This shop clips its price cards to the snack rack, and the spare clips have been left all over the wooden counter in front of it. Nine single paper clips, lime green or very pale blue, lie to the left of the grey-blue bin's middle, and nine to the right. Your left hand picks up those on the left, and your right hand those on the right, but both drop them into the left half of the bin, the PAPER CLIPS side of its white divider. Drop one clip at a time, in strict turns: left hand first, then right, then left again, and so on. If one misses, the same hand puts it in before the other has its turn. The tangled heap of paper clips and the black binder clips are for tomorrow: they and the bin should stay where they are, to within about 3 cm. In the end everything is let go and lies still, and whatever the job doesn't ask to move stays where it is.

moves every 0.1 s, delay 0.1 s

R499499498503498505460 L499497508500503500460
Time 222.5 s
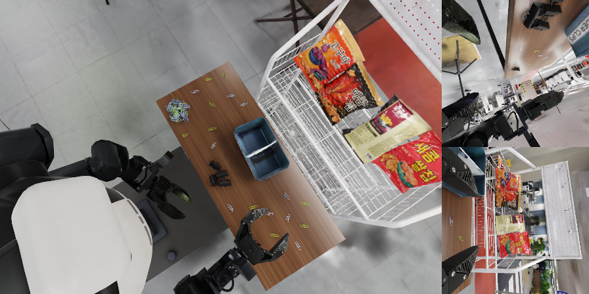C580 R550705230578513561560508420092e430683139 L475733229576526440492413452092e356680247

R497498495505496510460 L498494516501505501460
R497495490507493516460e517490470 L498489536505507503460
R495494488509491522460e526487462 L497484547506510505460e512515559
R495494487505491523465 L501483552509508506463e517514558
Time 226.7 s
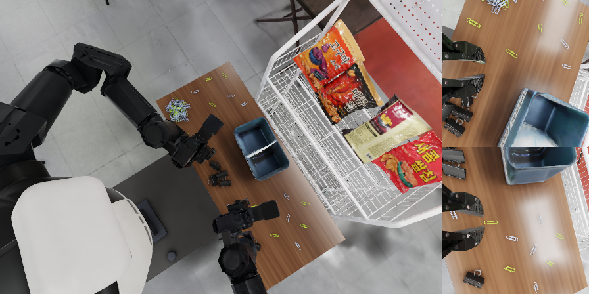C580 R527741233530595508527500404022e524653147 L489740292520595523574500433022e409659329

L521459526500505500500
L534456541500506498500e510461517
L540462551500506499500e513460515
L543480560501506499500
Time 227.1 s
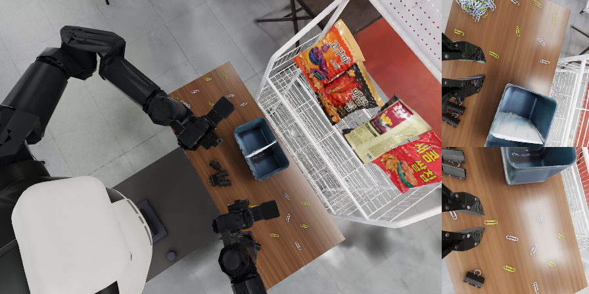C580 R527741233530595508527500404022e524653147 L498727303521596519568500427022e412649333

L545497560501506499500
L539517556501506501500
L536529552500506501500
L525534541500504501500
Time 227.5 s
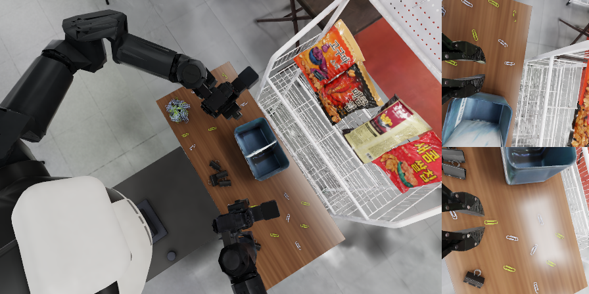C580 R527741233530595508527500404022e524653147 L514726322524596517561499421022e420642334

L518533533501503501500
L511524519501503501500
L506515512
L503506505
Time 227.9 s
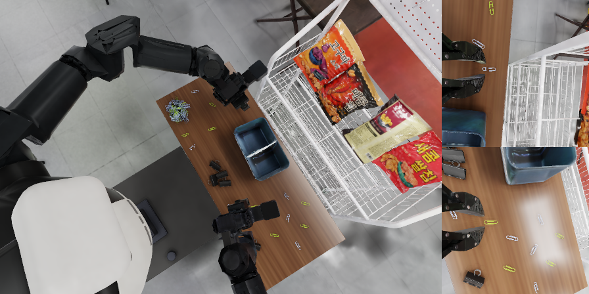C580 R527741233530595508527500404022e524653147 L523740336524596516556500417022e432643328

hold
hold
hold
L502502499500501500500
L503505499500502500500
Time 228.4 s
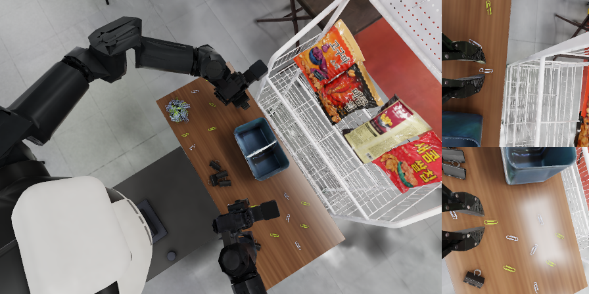C580 R527741233530595508527500404022e524653147 L523741336524596516556500417022e434643327

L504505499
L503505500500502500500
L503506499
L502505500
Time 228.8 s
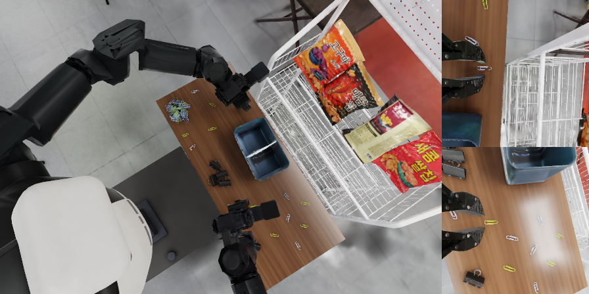C580 R527741233530595508527500404022e524653147 L524744336525596515554500416022e435644326

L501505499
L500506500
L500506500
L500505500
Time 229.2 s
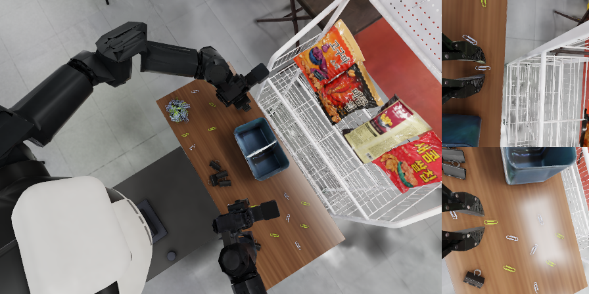C580 R527741233530595508527500404022e524653147 L525746336525596515553500415022e437644325

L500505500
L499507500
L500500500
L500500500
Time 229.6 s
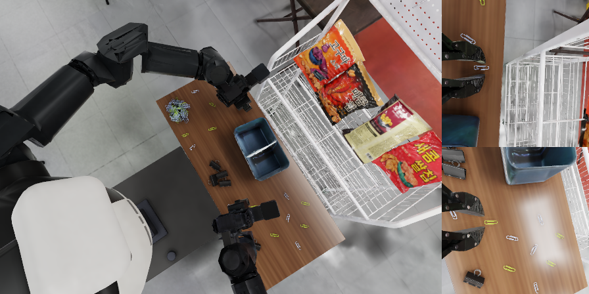C580 R527741233530595508527500404022e524653147 L526746336525596515553500415022e437645324

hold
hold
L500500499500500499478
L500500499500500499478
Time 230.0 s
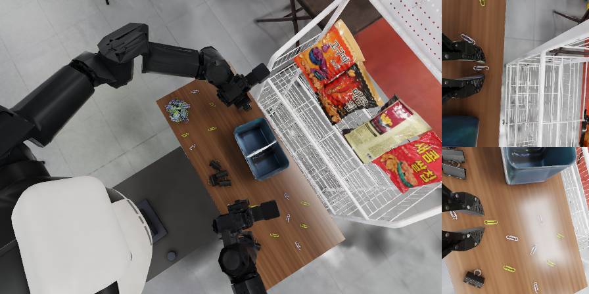C580 R527741233530595508527500404022e524653147 L526746336525596515553500415019e437644324

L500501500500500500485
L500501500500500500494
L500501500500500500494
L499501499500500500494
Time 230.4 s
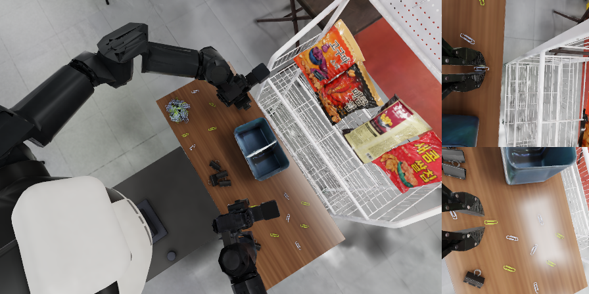C580 R527741233530595508527500404022e524653147 L526746336525596515553500416008e437644324

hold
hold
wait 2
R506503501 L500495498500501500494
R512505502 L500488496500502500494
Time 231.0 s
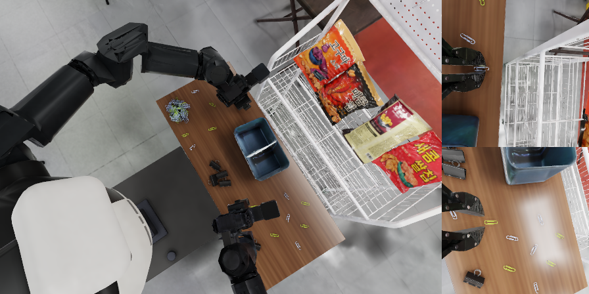C580 R527741233530595508527500404022e524653147 L526746336525595515554499416008e437645324

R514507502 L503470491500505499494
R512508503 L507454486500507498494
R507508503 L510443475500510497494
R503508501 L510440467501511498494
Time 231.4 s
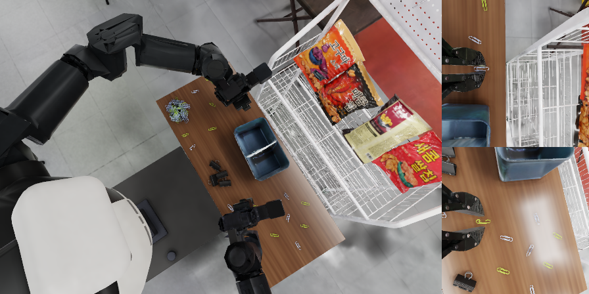C580 R531744234530595508526500404022e524653148 L525735331526596514546500411008e434640328

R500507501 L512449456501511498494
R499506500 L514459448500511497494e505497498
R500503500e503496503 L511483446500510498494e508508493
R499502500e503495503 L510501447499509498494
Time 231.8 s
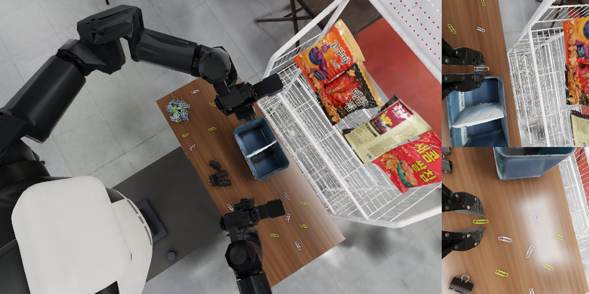C580 R532746234530595508526500403022e524653149 L529717314530595511533501405008e435636329

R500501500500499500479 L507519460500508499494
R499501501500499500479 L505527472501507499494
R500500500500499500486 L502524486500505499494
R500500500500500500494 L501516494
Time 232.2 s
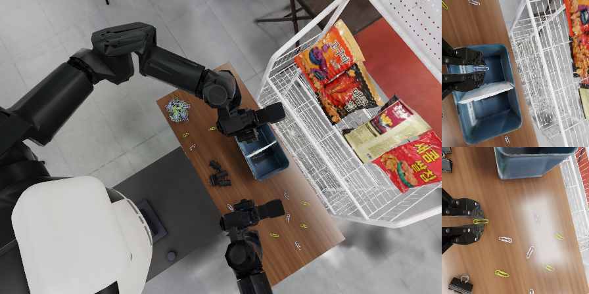C580 R531746234530595508527500404008e525652150 L531725298533594507522500402008e438640325

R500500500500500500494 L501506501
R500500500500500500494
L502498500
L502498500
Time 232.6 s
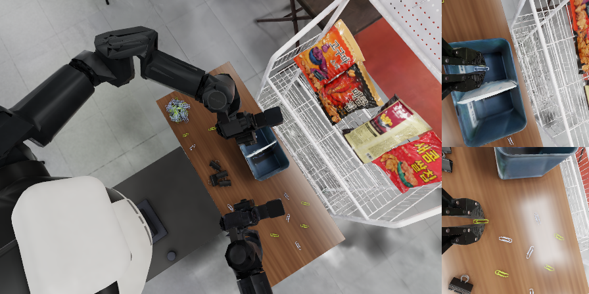C580 R532746234530595508527500404008e525652150 L531728298533594507521500402008e438642324

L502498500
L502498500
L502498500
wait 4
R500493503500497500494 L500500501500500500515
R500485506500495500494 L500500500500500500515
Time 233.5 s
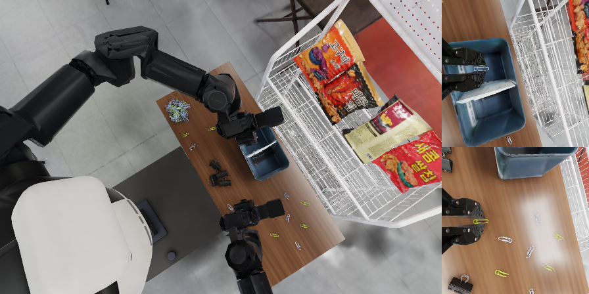C580 R531746234530595509528500404008e525652150 L531727298533594507521500402008e439642324

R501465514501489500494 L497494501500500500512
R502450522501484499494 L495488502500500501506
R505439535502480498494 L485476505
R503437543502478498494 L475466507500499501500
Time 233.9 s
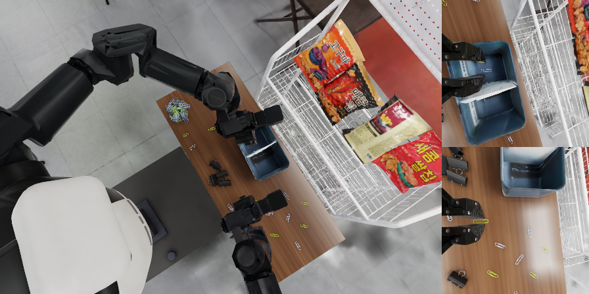C580 R530732240527595513545500411008e528645152 L529724298532594507521500402021e436641326

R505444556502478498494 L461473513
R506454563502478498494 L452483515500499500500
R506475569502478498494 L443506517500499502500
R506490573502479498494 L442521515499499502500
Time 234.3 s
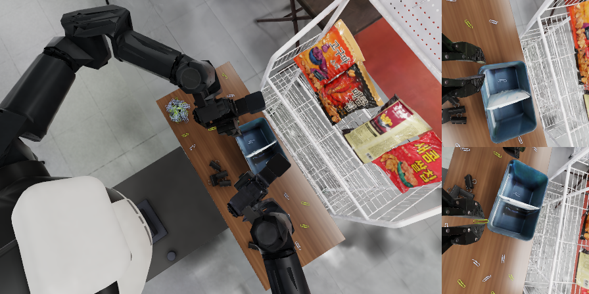C580 R529713263521595524572501431008e533636168 L513715305531595508523501403021e422638334

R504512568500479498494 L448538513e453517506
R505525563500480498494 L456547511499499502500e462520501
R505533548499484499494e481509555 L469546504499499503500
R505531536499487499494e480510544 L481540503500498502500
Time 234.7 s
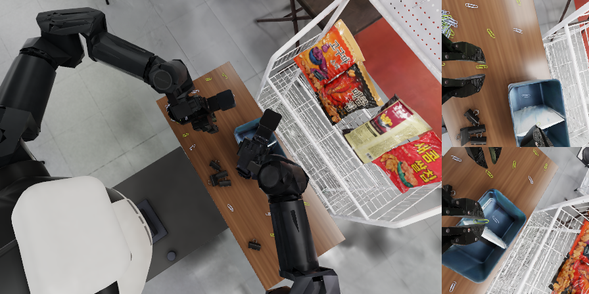C580 R529716289515594531589501455008e531634192 L496728310529595508524500403021e406642337

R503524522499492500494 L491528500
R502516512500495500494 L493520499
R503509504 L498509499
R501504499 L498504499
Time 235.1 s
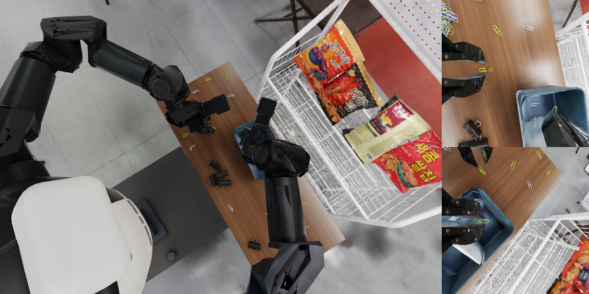C580 R530726300511594533595501468008e525636206 L491739311528596508526501403021e403646336

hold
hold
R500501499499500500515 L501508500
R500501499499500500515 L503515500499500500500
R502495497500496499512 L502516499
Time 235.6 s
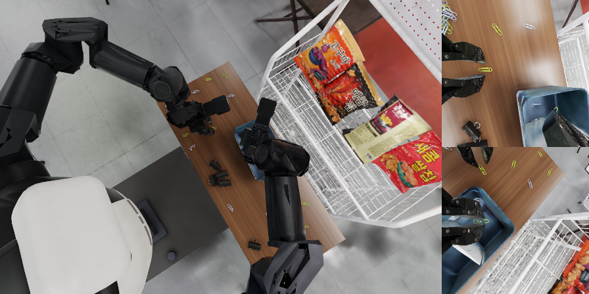C580 R530727300510594533595500469013e525636206 L492742311528596508526500403021e404647336

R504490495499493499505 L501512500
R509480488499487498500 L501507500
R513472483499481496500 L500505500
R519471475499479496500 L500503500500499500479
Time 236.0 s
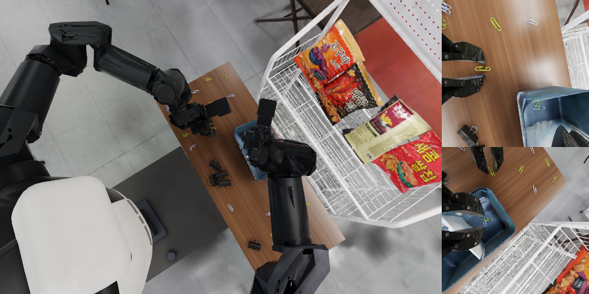C580 R532722297507594533599499483021e527631203 L492746311528596507526500403021e405649335

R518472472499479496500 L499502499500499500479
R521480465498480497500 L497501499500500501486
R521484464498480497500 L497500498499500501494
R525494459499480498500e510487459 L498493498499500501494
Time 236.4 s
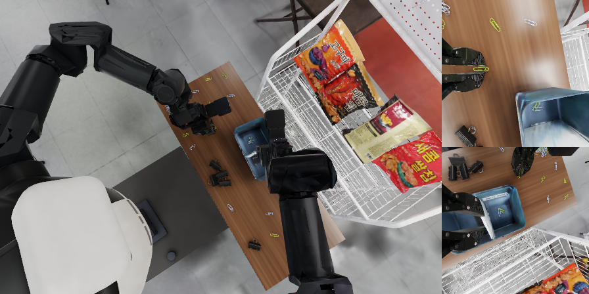C580 R540712285501594533599494514021e532621192 L493746311528596508527500404008e405649335

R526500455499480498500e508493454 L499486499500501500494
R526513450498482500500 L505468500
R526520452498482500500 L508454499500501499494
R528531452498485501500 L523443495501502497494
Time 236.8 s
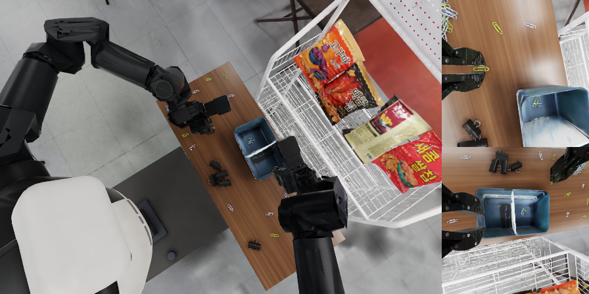C580 R551714267494595531590492542021e535618176 L492738310527596507526500404008e406646336

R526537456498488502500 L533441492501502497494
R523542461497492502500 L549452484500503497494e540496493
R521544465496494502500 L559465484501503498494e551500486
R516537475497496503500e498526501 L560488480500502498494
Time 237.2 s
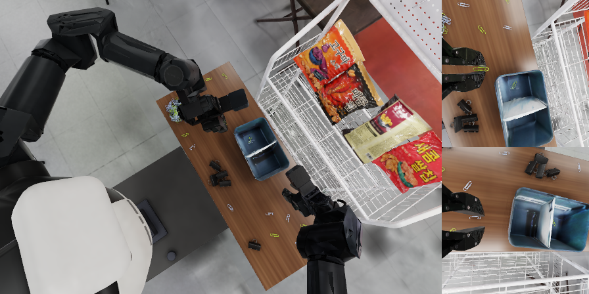C580 R560728251486595527581496558021e535623168 L507719306530595507523500403008e416642335

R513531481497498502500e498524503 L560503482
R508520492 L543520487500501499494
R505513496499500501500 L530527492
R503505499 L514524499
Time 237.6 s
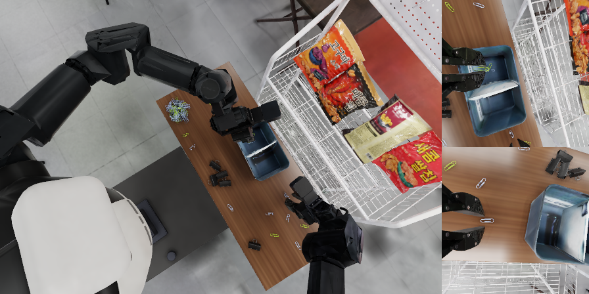C580 R564740243483596523579500561021e534631169 L529721298533594506521499402008e435644326

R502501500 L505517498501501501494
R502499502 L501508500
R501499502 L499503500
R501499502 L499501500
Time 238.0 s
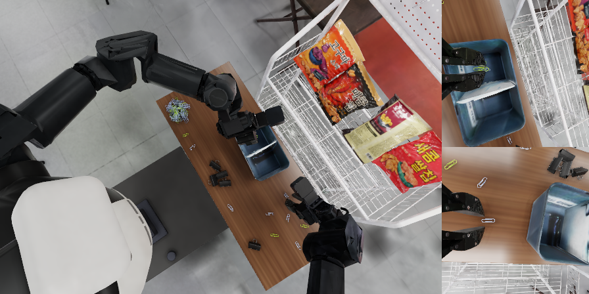C580 R564741243482596522580501561021e534632169 L531727298533594507520500402008e438646323

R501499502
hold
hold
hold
